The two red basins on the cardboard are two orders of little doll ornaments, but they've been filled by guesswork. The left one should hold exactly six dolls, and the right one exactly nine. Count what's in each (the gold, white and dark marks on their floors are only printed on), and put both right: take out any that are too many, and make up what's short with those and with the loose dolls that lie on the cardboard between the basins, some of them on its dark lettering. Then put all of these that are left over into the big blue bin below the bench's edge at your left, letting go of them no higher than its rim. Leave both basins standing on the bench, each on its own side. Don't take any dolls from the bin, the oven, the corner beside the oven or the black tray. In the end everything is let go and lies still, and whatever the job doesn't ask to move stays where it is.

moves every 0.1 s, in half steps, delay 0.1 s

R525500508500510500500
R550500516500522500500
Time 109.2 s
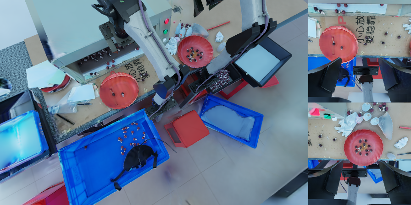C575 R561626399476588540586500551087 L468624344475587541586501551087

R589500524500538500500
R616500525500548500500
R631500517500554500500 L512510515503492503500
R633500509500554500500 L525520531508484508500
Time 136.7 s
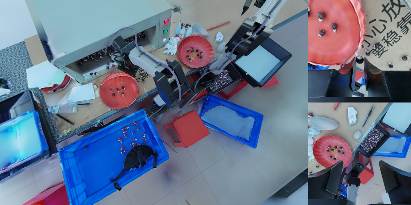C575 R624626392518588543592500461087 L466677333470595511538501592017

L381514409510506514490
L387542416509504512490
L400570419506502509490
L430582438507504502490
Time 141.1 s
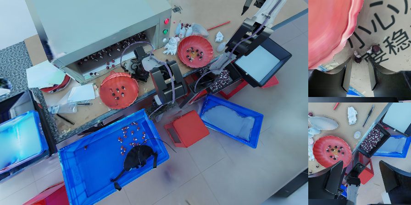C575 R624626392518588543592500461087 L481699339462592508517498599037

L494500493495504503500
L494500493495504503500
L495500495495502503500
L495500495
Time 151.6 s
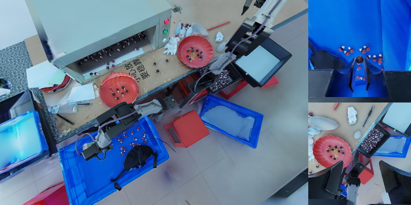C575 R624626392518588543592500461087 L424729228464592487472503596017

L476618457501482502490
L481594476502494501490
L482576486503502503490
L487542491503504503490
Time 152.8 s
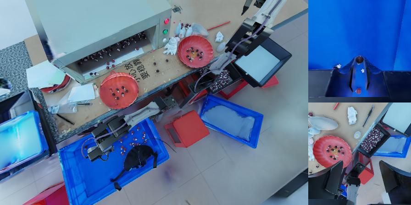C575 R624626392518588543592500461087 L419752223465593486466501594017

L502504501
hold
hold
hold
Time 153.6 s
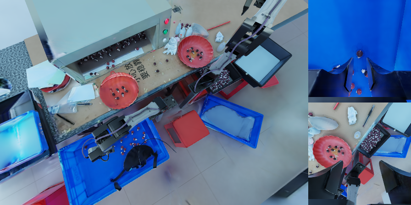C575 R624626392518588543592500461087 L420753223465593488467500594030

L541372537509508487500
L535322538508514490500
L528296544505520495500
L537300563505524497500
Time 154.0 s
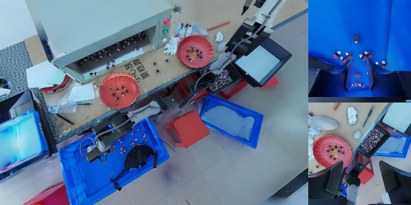C575 R624626392518588543592500461087 L424737226468594491470499595030

L562324593508524492505
L580344613511526487505
L588362632510528485505
L594370639509528487500
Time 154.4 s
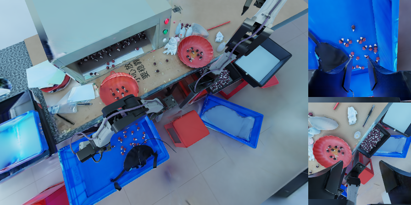C575 R624626392518588543592500461087 L428708235466594494480499598035

L609388645509526485500
L616402649507526486500
L623422652506522484500
L629436652504518482500
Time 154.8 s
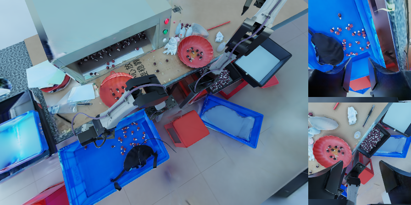C575 R624626392518588543592500461087 L440689254466594499494499600037

L630452648499510482506
L632464639495502481506
L619478638492498484505
L606486635490496486500
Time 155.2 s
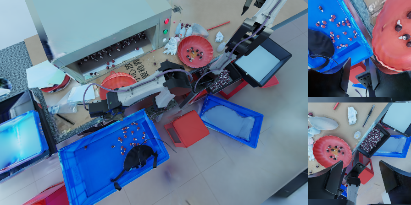C575 R624626392518588543592500461087 L454679279468595504508499600042

L592496639491496490500
L584502637492494494500
L590512631493494496500
L595518624493492498500
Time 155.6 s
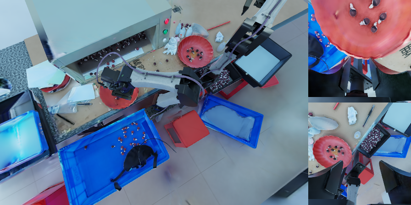C575 R624626392518588543592500461087 L465678307470595508523499597043

L608526612491492498506
L614534602492492500506
L617540606499492502505
L612540613506494509500
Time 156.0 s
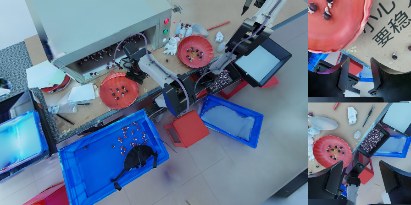C575 R624626392518588543592500461087 L483681331475596510536499593049

L598540627513494509500
L585540643517494510500
L556538620515492510500
L538538591513492511500
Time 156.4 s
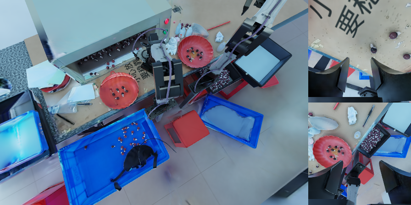C575 R624626392518588543592500461087 L502690350477597511544500590049

L513536540507492511500
L496534509501494510500
L492526494500496506500
L493526481495498505500
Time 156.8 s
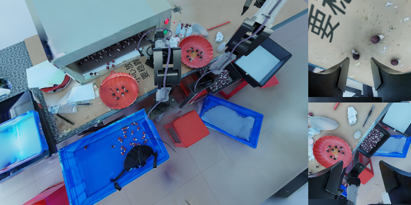C575 R624626392518588543592500461087 L506696358477596514544498590049

L494520477493500504500
L496514478495500503500
L497508480495500505500
L497506480495500505500
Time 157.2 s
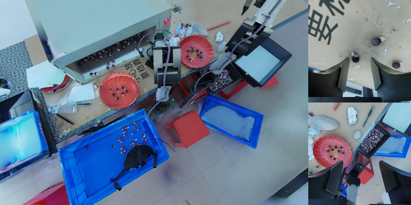C575 R624626392518588543592500461087 L506699358477596513544498590049

L497504480495500505500
L497504480495500505500
L495504483497498505500
L493500489
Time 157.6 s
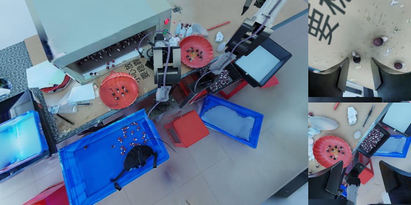C575 R624626392518588543592500461087 L506700357477597512544499590049

L495496495
L496494499
L498492501
L500494500
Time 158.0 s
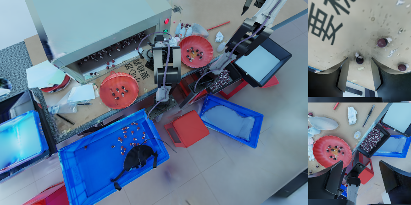C575 R624626392518588543592500461087 L506700356475596511543501590049

L500496500
hold
hold
hold
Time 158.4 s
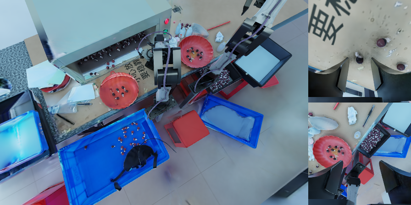C575 R624626392518588543592500461087 L505699356475596512543500590049

L502500499498500499460
L502500499498500499460
L502500499498500499474
L502500499498500499493
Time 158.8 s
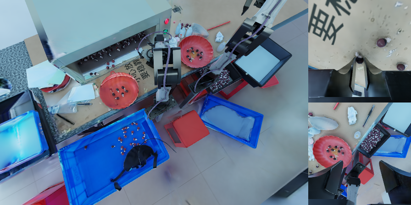C575 R624626392518588543592500461087 L505699356475596512543500590017

L502500499498500499493
L502500499498502499493
L496472476491506498490
L490442453485512498490
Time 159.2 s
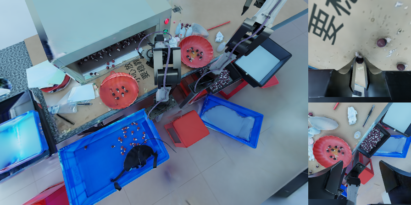C575 R624626392518588543592500461087 L505699355475596511543501590017

L468420417486514495490
L449408391492514492490
L423422373494510491490
L417444365494510491490
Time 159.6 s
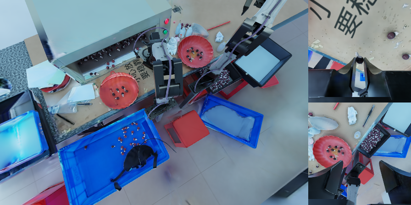C575 R624626392518588543592500461087 L499686346475596511544501590017

L408468369494510493490
L400476379497510495490
L401482381501508498490
L404486380504508501490
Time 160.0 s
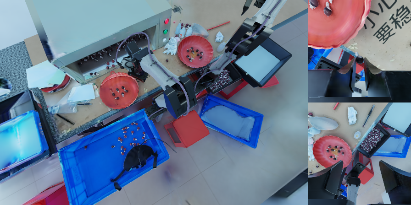C575 R624626392518588543592500461087 L480678325474596508534501594017

L407488374508506506490
L408490371507506513490
L394492365507502519490
L375492361505498526490
